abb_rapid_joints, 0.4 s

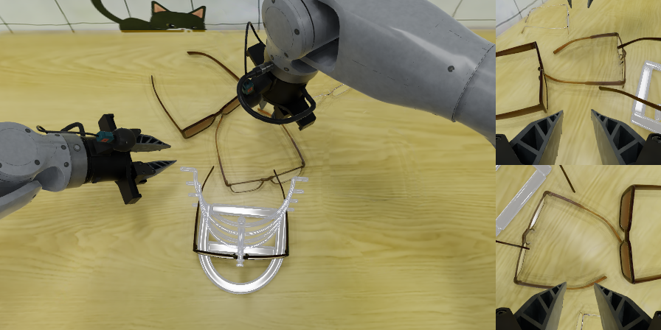R joints -12 -62 -7 -78 6 15 68, 440 -43 111, -3 18 -98, 84 54 7, 25. L joints 41 -23 -2 -99 -47 3 -24, 379 122 73, 30 -71 -63, -93 -38 -1, 26. Camera 99 -10 849, 32 0 -95, 0 -100 0
T_ROB_R: MoveAbsJ [-12.2,-62.2,-7.0,-77.7,6.2,14.7,68.0], vmax, fine, tool0;
T_ROB_R: g_MoveTo 25.4;
T_ROB_L: MoveAbsJ [41.3,-23.5,-2.3,-98.7,-47.1,3.0,-24.0], vmax, fine, tool0;
T_ROB_L: g_MoveTo 25.5;

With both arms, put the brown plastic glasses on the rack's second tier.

T_ROB_R: MoveAbsJ [-11.2,-75.1,-9.4,-63.6,3.0,10.9,70.5], vmax, fine, tool0;
T_ROB_R: g_MoveTo 25.6;
T_ROB_L: MoveAbsJ [41.2,-26.6,-3.4,-96.4,-50.1,6.0,-20.2], vmax, fine, tool0;
T_ROB_L: g_MoveTo 25.9;
